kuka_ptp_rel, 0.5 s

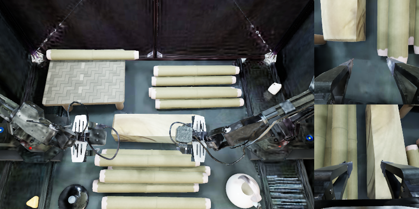R joints 19 -10 37 -41 37 48, -50 -82 154, 20 59 -78, 98 -7 20, 50. L joints -28 -28 50 27 54 -40, -46 215 146, 19 -42 -89, -98 0 -21, 56. Camera -303 17 959, 44 -2 -90, -1 -100 2

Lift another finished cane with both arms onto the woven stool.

R: PTP_REL {A1 23.22, A2 7.19, A3 -1.89, A4 -3.55, A5 11.59, A6 23.54}
R: GRIP(48.4)
L: PTP_REL {A1 -10.12, A2 22.73, A3 -16.37, A4 2.92, A5 -0.45, A6 -13.11}
L: GRIP(54.6)
